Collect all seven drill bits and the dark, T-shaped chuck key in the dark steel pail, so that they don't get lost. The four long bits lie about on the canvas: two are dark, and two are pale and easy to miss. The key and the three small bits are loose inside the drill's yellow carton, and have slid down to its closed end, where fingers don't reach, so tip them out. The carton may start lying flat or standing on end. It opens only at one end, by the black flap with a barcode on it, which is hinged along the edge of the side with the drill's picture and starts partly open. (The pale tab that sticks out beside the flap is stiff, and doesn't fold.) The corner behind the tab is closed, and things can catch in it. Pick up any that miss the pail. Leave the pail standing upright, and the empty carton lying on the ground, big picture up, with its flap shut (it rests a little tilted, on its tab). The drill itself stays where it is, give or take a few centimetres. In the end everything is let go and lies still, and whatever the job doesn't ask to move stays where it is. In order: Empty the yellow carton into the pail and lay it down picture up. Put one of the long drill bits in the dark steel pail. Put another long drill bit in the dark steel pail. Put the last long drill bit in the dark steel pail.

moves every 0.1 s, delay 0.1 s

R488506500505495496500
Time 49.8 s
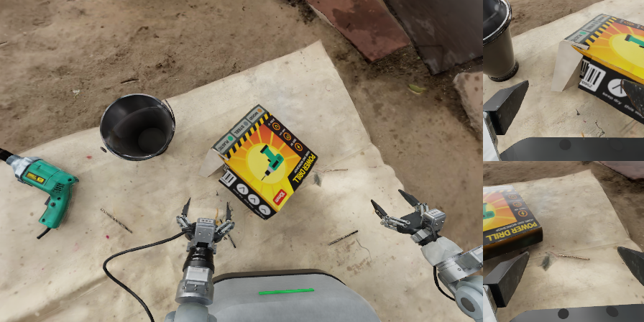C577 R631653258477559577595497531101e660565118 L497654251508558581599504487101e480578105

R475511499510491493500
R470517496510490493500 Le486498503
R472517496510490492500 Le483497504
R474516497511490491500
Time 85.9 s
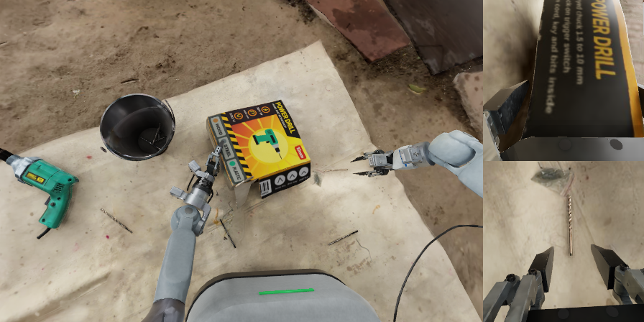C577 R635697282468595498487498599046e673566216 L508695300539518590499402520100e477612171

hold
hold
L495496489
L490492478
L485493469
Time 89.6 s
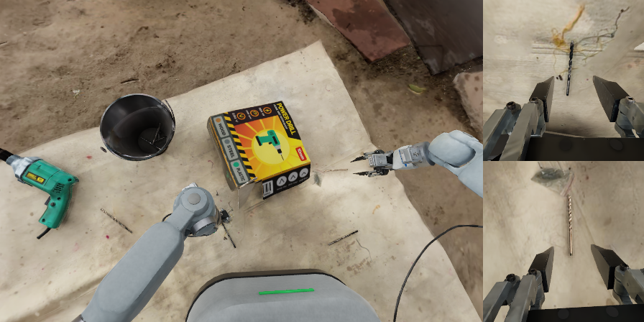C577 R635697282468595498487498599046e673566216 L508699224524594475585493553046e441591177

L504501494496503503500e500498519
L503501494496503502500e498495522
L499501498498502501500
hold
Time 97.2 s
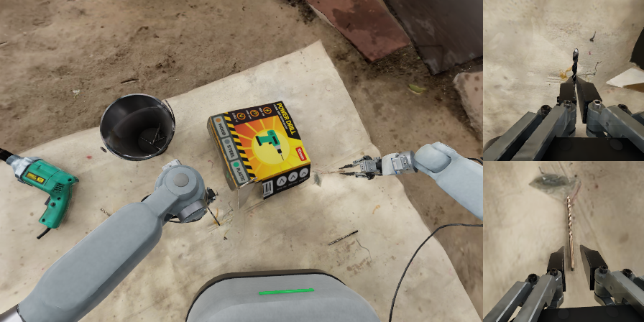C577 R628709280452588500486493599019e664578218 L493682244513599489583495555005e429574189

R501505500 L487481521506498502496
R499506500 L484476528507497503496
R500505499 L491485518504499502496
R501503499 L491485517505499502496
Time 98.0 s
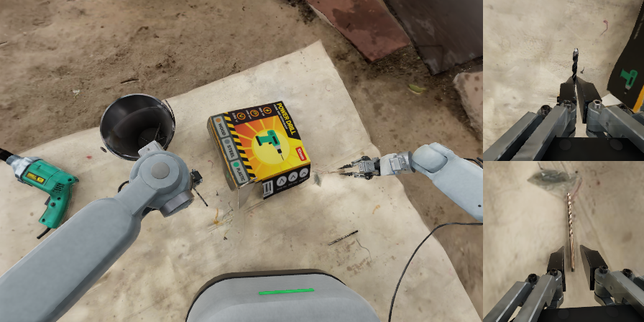C577 R628711280451587500485492599019e662579219 L482668259506600504581493559004e424567189

R501503499 L485481520505498503496e494486502
R502503499 L481476526507497503496e493484502
R502503499 L490485515505499502496
R501503499 L490487514504499502496
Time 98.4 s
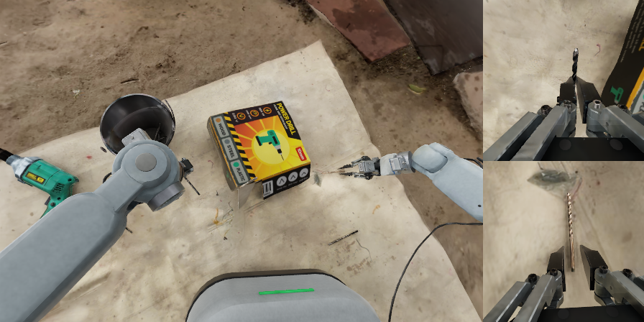C577 R628711280451587500485492599019e662579219 L475661267502599511579492561004e422562190

R501503499 L485483520505498502496
R502503499 L479478526506497503496
R502503499 L486486517504498502496
R501503499 L486488517504499502496
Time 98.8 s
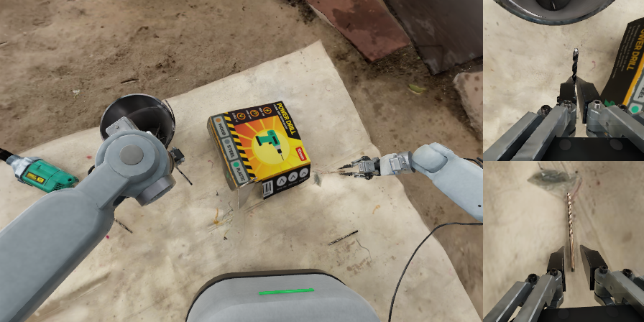C577 R628711280451587500485492599019e662579219 L469654274498598517578491562004e421559189

R501503499e499504496 L480486521505498502496
R501503499e499504496 L476482527506497503496
R501503499 L484488517503498502496
R502503498 L485490517503499502496
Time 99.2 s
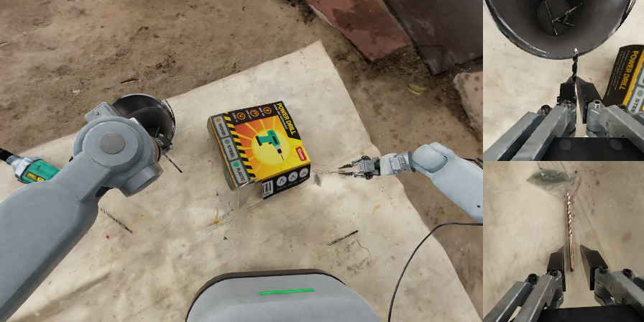C577 R628711280451587500485492599019e662580218 L463650281495597523577489563004e420558190

R502503498 L479488522504499502496
R501503498 L475484527506498503496
R501503498 L483489517504498502496
R502503498 L485491516503498501496
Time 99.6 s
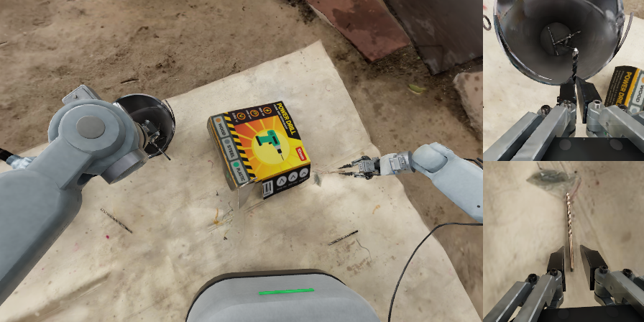C577 R628711280451587500485492599019e662580218 L455645289491596528576489564004e420557190

R502503498 L479489522504498502496
R502503498 L474486527506497503496
R502503498 L485492517503498501496
R501503498 L485497517503499501496
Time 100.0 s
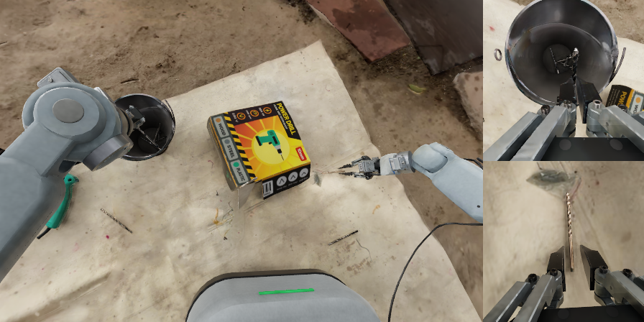C577 R628711280451587500485492599019e662580218 L446641297487594533574488566004e420556191

R501503498 L479499523505499502496
R502503498 L482499518504498502496
R502503498 L488512512
R501503498 L491525512502499501496
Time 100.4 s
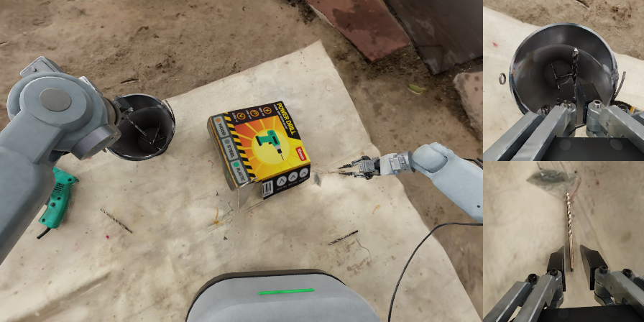C577 R628711280451587500485492599019e662580218 L439641303484592537574486566004e421557192

R501503498 L492536505
R502503498 L497541498
R502503498 L499536497
R502503498 L498535497
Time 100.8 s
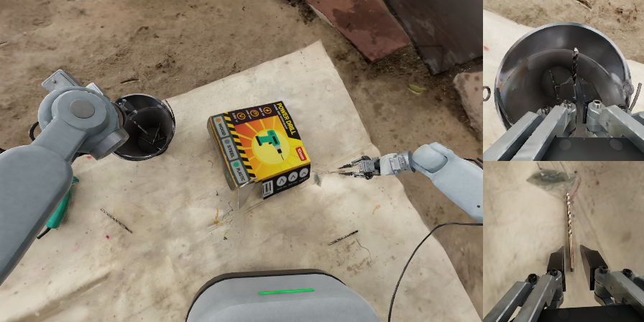C577 R628711280451587500485492599019e662580218 L437654306483591538573486566004e423562194

R501503498 L498537498
R501503498 L499536497
R502503498 L498536497
R502503498 L498535498
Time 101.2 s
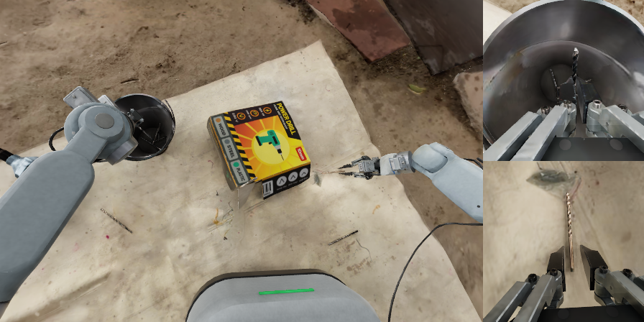C577 R628711280451587500485492599019e662580218 L436668306483591539573485566004e426568196

R501503498 L498534497
R501503498 L499521497e508513500
R502503498 L499517498e507512499
R502503498 L499516500
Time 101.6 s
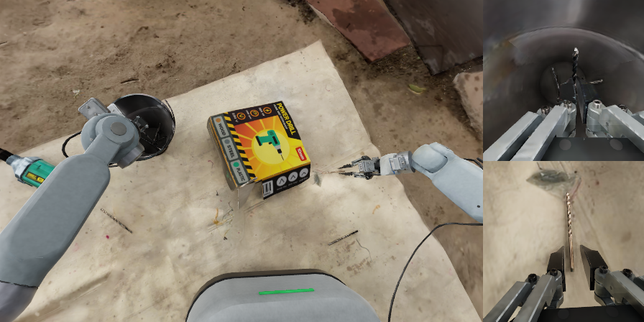C577 R628711280451587500485492599019e662580218 L436678306483591538573486566005e429573197

R501503498 L500517499
R501503498 L499514498
R502503498 L500513498
R502503498 L500511498
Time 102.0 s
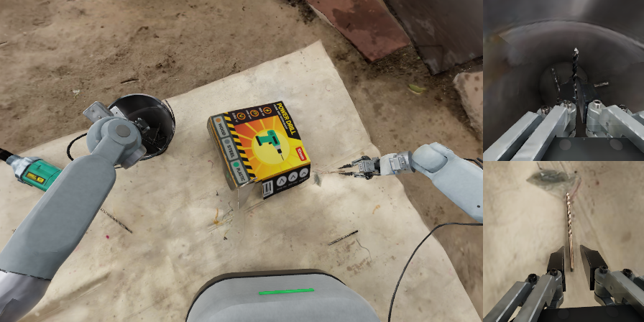C577 R628711280451587500485492599019e662580218 L435683306483591538573486567005e431575198

R501503498 L501510498
R501503498 L501510498
R502503498 L501510498
R502503498 L501508498
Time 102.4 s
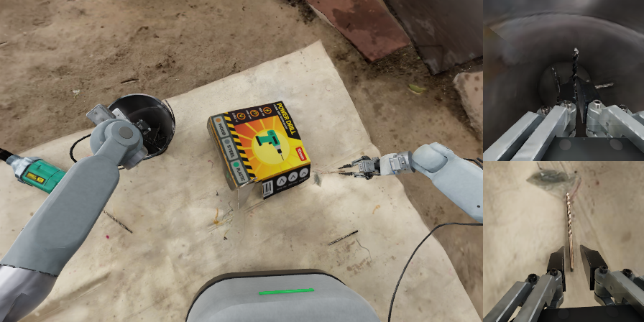C577 R628711280451587500485492599019e662580218 L435686306483591538573486567005e432576198

R501503498 L501505498
R502503498 L501503499
R502503498 L501502499
R501503498 L502502499
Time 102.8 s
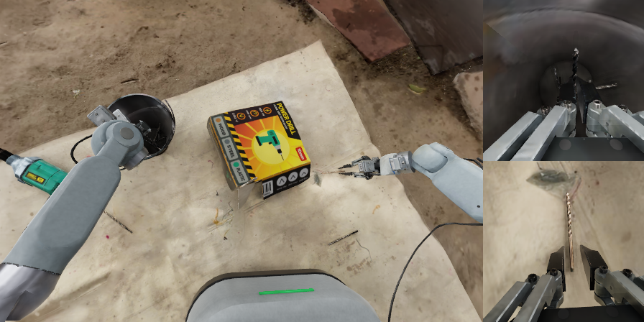C577 R628711280451587500485492599019e662580218 L435687306483591538573486567005e433577199

R502503498 L502502499
R502503498 L502502499
R501503498 L502502499
R502503498 L502501499
R502503498
R501503498
R501503498
R502503498
R502503498
R501503498
R502503498
R502503498499501499480 L500501500500500500516
R502504498499501499480 L500501500500500500516
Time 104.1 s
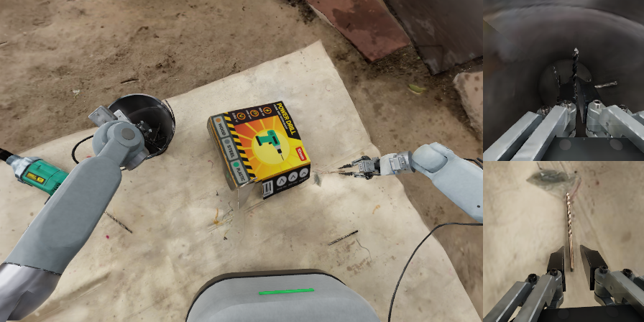C577 R628711280452588499486493599011e662580218 L436687306483591538573486567006e432576198

R501499498500501500489 L500485499500500500513
R501495499 L500470499
R500494499 L500469503
R498486502 L503465504501501499508
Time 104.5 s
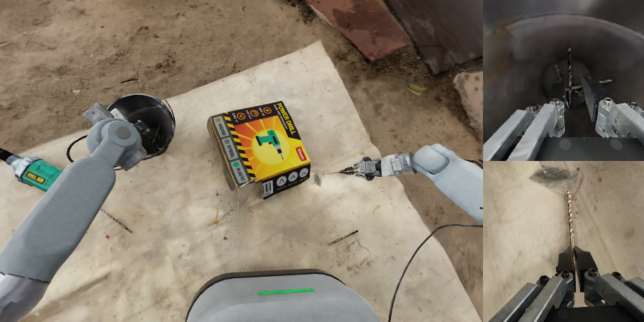C577 R629710279452588500487493599004e664578217 L435680305483591537573487567019e430573197

R498479502 L504458503500500499508
R498471503 L501450506502500500525
R495466502 L504451506502501500522
R494468502 L503452503501501500540e493490493
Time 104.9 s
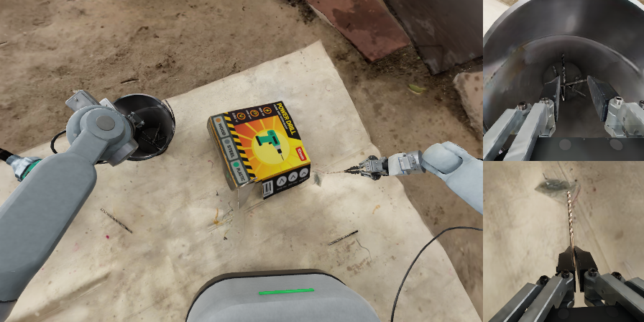C577 R630700279452588500487494599004e670573214 L436664304483592536573487567043e426568194

R494472503 L504451505501500500540e494492494
R495484502 L502470504501500499540
R497493502 L501488504502501500530
R498499501 L499497502501500500517
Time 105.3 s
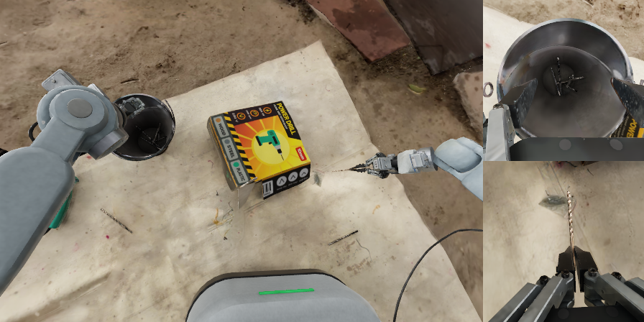C577 R629693279452588500487493599004e675568211 L437651305483591537574486566094e424565193

L499499501500500500507
hold
hold
hold
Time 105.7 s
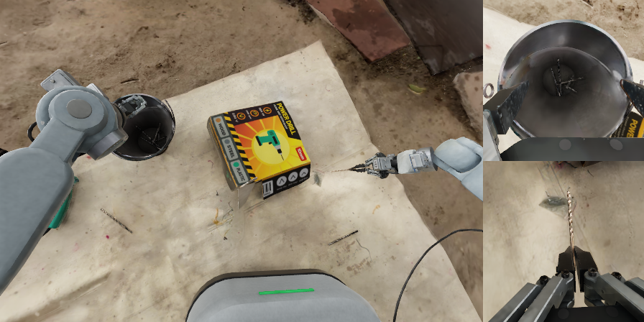C577 R629693279452588500487493599004e675568211 L437651305483591537574486566100e424564193

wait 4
R486494501501501502496
R472489503501503504496
R463486502502503505496
R475491500501501503496
R476491500501501504496
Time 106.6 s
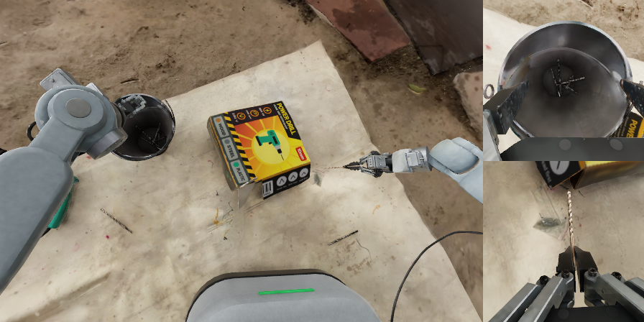C577 R618689281448585503491491599004e676568210 L437651305483591537574486566100e424564193

R471488503502503505496
R464485503503503505496
R476490500502502503496
R476489500502502503496
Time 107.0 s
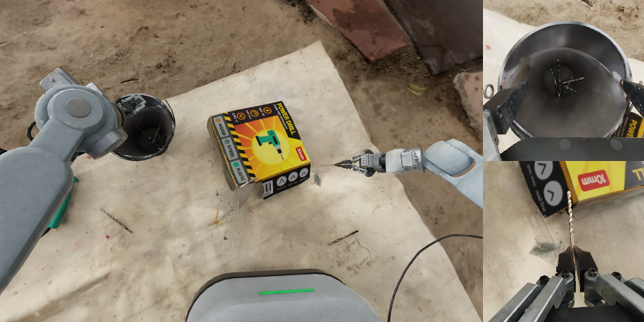C577 R606684282443582508496487599004e677568208 L437651305483591537574486566100e424564193

R473487502502503504496
R464483503503503505496e500506492
R476489501502502503496e500506493
R475489500502502503496
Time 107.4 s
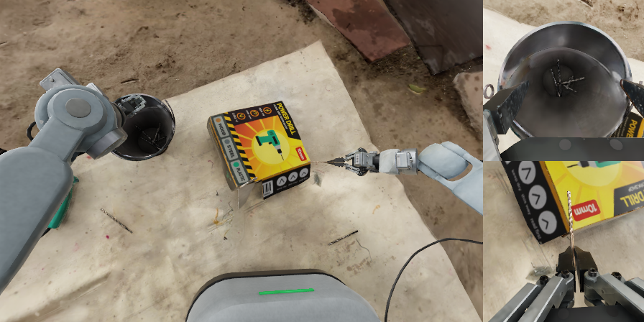C577 R596679283439578513501484599004e677568206 L437651305483591537574486566100e424564193

R472486503502503504496
R464482503503503505496
R476489502502502503496
R475489499501501503496
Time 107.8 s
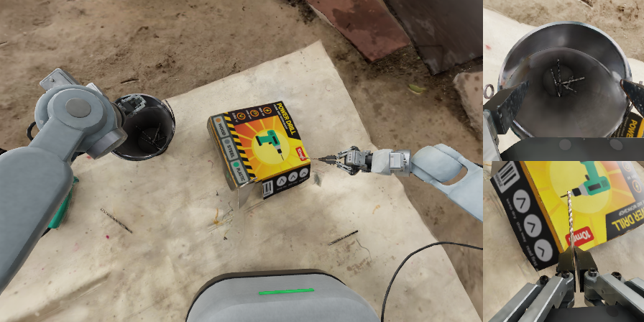C577 R585674285436575518506481598004e677570205 L437651305483591537574486566100e424564193

R472486502502503504496
R464482503503503505496
R476488500502502503496
R476488500502502503496
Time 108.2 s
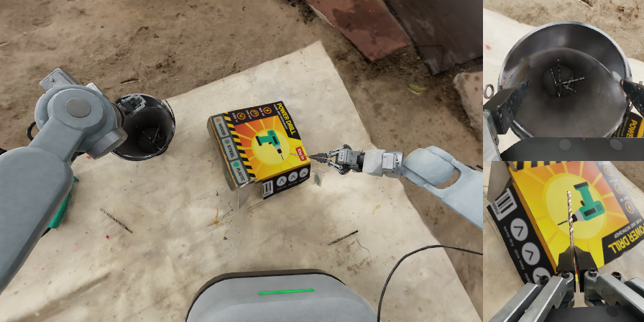C577 R575668286434571523511479597004e676572205 L437651305483591537574486566100e424564193

R472486502502503504496
R464482501503503505496e493513496
R476487500502502503496e495510495
R476487500502502503496 L512491496501500497487
